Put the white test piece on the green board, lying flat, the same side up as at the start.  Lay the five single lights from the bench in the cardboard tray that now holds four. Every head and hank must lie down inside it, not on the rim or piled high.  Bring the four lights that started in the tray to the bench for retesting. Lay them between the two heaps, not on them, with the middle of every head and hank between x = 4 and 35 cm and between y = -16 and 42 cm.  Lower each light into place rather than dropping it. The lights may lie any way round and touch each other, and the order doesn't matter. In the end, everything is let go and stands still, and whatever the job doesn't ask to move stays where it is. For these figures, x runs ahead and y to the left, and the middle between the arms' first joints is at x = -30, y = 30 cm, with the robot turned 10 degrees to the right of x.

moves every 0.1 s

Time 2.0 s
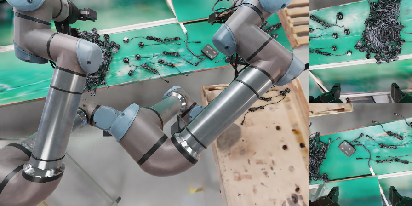C576 R569640369501587549400500501087 L424636367500585552400502498088

R491507504499501501460
R482513508498503502460
R463526516497507504460
R447538523495510505490
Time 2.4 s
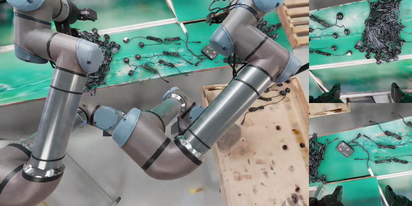C576 R565643371500588548400499503068 L424636367500585552400502498088

R433548529493514507469
R423554533492517508485
R418558535490520509500
R414560536489522510500
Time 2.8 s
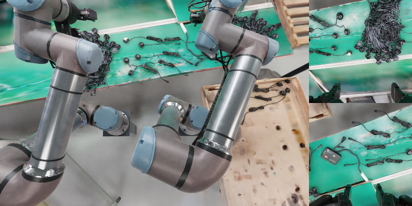C576 R548655378500591542402493517046 L424636367500585552400502498088

R412561536489524510500
R411562536488525510500
R411562536488526509500
R411561537487527509500
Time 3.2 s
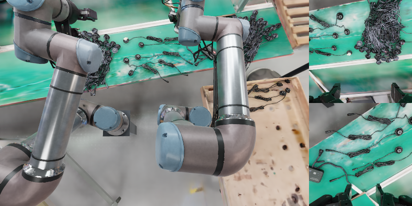C576 R529669386500594533407488535046 L424636367500585552400502498088

R412561537487528508500
R412562537487529507500
R412562537487529506500
R412562537487529506500
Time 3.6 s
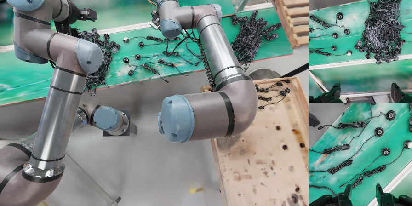C576 R506685396500598521421487560046 L424636367500585552400502498088

R411562537487528505500
R411562537488527504500
R411563537488526503500
R411563536488525503500
